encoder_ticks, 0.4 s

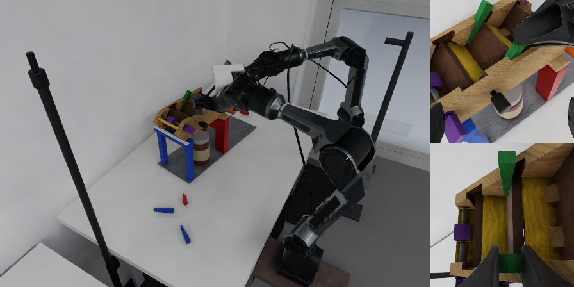R joints 41 101 -88 -17 24 81, 415 37 260, 71 46 -53, -13 -66 -74, 14. L joints -14 76 -73 -31 46 42, 353 133 304, 61 -49 -62, -67 -74 -9, 88. Camera -27 787 775, 38 -68 -63, -87 -49 0
2516,3201,1052,1850,2318,2970,14,1891,2916,1214,1700,2572,2529,88

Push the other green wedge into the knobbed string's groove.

2521,3201,1055,1831,2318,2986,29,1891,2916,1214,1700,2572,2529,88
